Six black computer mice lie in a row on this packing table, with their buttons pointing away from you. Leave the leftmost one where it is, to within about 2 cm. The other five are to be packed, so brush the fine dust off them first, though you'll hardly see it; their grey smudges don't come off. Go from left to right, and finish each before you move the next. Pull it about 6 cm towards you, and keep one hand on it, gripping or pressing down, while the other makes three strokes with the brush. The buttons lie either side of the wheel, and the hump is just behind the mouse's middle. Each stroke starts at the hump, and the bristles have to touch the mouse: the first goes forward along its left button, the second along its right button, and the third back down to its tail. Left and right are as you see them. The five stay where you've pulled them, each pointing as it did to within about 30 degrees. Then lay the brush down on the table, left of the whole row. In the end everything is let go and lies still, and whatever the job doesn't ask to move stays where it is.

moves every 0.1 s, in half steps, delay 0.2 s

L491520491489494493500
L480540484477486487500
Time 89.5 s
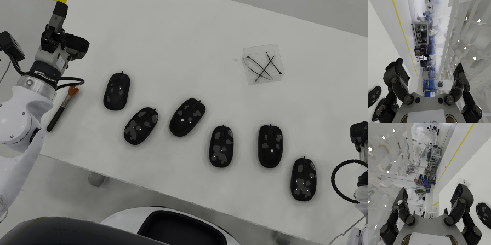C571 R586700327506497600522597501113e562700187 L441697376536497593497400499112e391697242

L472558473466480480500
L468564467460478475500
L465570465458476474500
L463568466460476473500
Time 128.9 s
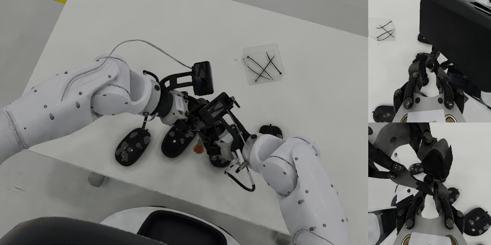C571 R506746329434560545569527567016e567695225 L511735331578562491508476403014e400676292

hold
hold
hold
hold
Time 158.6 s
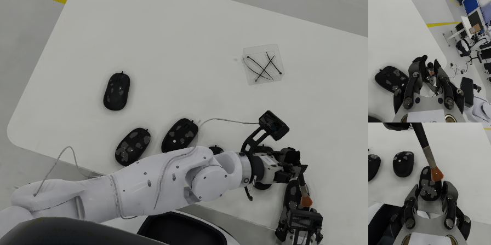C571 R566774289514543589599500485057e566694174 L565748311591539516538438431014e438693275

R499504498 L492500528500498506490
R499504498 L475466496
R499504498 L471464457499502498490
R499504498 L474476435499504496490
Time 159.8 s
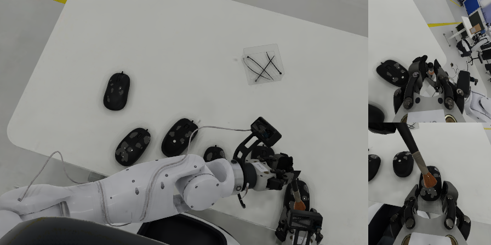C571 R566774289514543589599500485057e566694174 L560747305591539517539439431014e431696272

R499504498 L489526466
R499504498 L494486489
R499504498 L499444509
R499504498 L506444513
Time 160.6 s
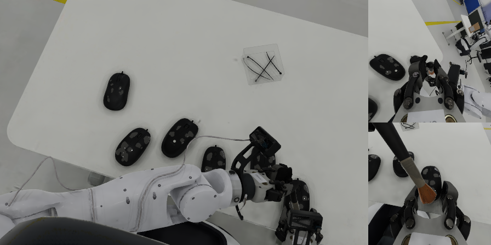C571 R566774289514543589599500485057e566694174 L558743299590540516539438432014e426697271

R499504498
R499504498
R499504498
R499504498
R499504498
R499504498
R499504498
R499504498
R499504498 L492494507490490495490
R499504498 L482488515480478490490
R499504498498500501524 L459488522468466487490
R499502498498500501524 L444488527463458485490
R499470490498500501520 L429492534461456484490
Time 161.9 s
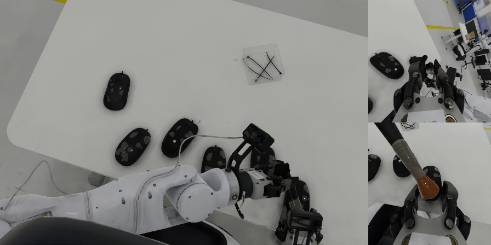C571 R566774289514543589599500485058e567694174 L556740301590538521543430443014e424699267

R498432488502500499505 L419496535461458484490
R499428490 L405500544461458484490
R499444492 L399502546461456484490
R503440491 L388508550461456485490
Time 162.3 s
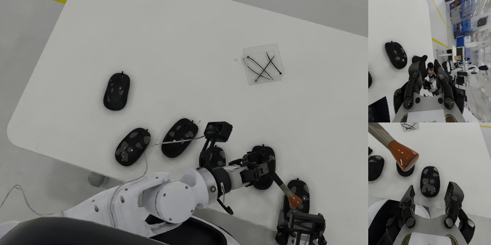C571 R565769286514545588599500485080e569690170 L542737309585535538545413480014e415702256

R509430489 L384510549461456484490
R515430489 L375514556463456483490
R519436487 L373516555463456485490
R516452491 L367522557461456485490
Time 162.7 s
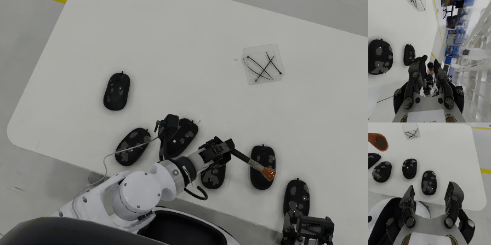C571 R567757283514545588599500485080e574683165 L520738321576538553533408519014e406702244

R513464494 L369520556463458485490
R508478499 L369524556464458487490
R504486505 L371524556463458485490
R500492506 L371528556463456485490
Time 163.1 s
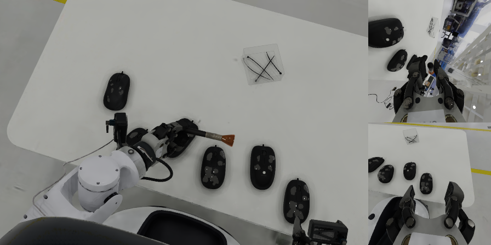C571 R570750280513545588599500485080e579677161 L494741333563546563512415551014e402701234

R498492507 L370530558463456485490
R498490507 L375532554463456485490
R498490507 L375536556463454485490
R500492506 L383536554463454483490
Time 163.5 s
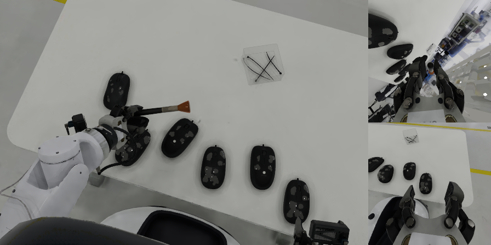C571 R570750280513545588599500485080e579676161 L468747344549558565484433572014e405702231

R501496504 L387538553463456483490
L400538548465456482490
L408540546465454482490e528504564
L422544539462456481490e520500571
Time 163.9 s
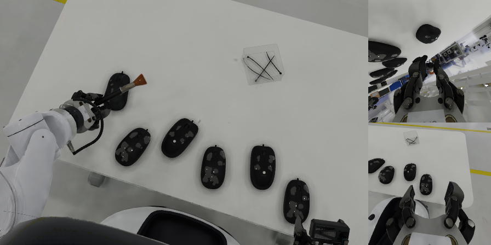C571 R570749281513544589599500485080e579676161 L444755353536571560453458578014e414704237

L425548535461458485490
L446544528465460484490
L465542522469462483490e510488568
L478540516477474489490e489490548
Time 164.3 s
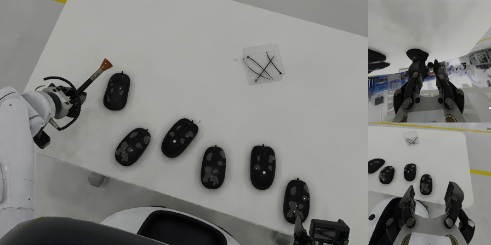C571 R570749281513544589599500485080e579676161 L428765360528583549427485566014e420704250

L480538509486486496490
L492538503493494498490
L499540498
L499532496
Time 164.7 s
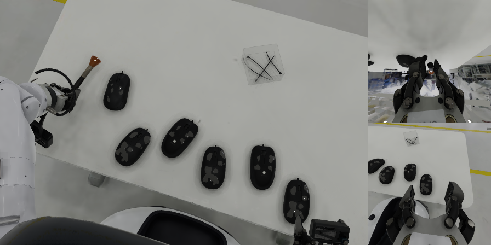C571 R570749281513544589599500485080e579676161 L424773363527587542416500554014e420702259

L499524496e478498503
L497512499e479498501
L496510493
L498508494
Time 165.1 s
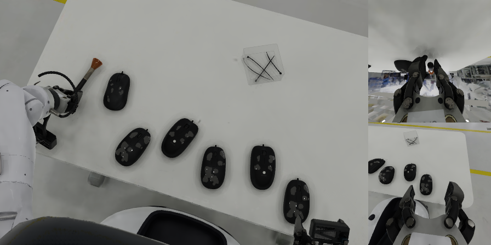C571 R570749281513544589599500485080e579676161 L424777364527587542415500553014e418701261

L500506494
L499504496
L499504496
L499504496
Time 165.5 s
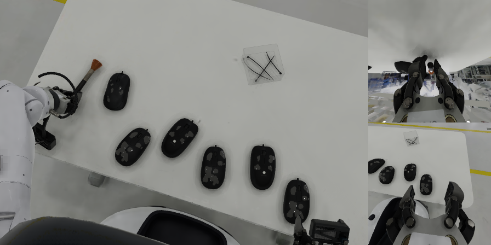C571 R570749281513544589599500485080e579676161 L423778363527587542416500554014e417701261

L499502496
hold
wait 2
L500500500500500500525
L500500500500500500525
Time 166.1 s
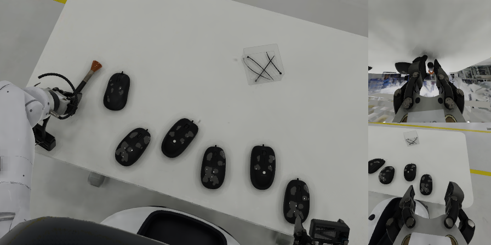C571 R570749281513544589599500485080e579676161 L423778363526587541416500554014e417701261

L500500500500500500520
L500500500500500500505
hold
hold
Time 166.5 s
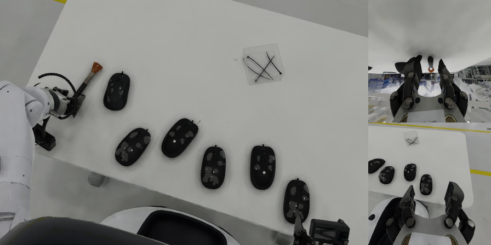C571 R570749281513544589599500485080e579676161 L423778363526587541416500554037e417701261

hold
L500480500
L499460498
L496430495
L491412486
L487412485e489506472
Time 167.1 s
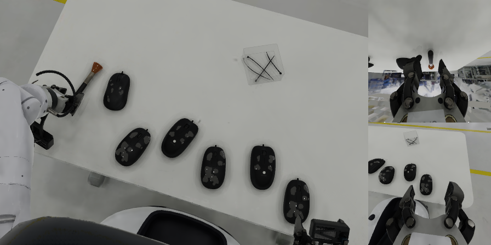C571 R570749281513544589599500485080e579676161 L423775363526587541416500554038e417701260

L486420484e477504474
L485458488
L496488499
L499502498
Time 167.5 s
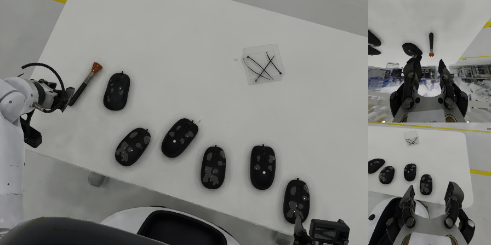C571 R570749281513544589599500485080e579676161 L421757359527587541416501554038e416703255

hold
hold
hold
hold
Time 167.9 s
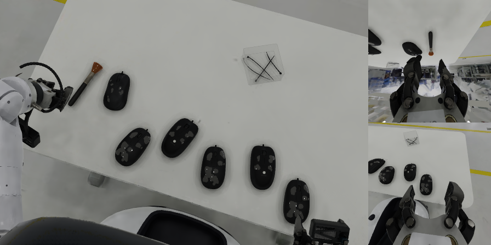C571 R570749281513544589599500485080e579676161 L421756359526587541416500554038e416703254

hold
hold
hold
hold
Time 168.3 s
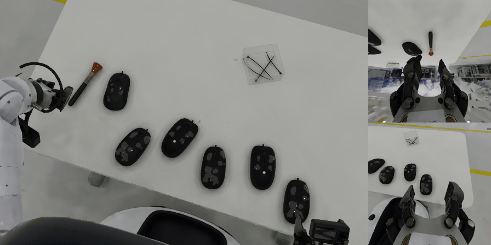C571 R570749281513544589599500485080e579676161 L421756359526587541416500554038e416703254

hold
hold
hold
hold
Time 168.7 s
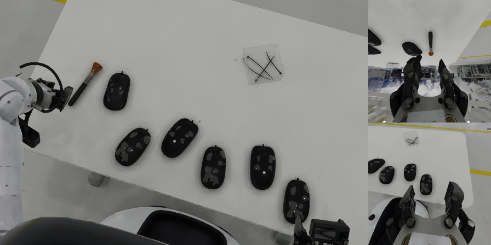C571 R570749281513544589599500485080e579676161 L421756359526587541416500554038e416703254

done
